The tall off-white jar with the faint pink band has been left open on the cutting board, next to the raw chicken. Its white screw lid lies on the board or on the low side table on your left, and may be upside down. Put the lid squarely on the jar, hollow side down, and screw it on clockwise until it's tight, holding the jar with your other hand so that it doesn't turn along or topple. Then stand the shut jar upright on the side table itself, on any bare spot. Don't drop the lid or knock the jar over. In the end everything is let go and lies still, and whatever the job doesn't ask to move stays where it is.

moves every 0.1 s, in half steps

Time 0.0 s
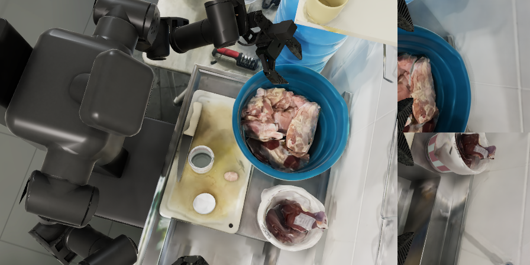C575 R509770209581558496498497400095e398761253 L580772366570558458449500414095e464764394

R498498506500490502500 L474504487498504498500
R498498514498480502500 L445508476496510496500
R496498510496476504500 L429516470496512498500
R494502504498486504500e481486467 L456514485
R496500502496486502500 L456512483498506498500
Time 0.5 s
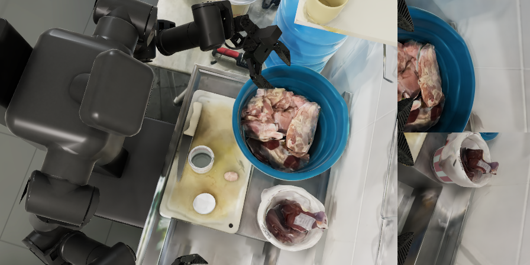C575 R509769213580559508513496401095e396759246 L569773361568555453443499418095e452765393

R494500510496480504500 L443508476496508496500
R494500510496476506500 L427516470494510498500e414490510
R496498504498486504500 L456512483498506500500e447488522
R496500504498486502500 L456514493500506500500
R496498512498480502500 L445510480498510496500
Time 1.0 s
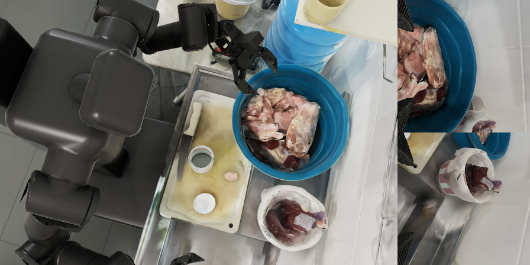C575 R508768216576561521530495405095e393756239 L557775354566551446437499422095e437763394

R494500510496476504500e489478458 L429518472496510498500
R496498510496476504500e493476454 L427518472496510500500e413462522
R494500510496476506500 L425516470496510498500e417454534
R494500512496476504500 L427520478500510498500
R498500504498486502500 L452516485498506502500
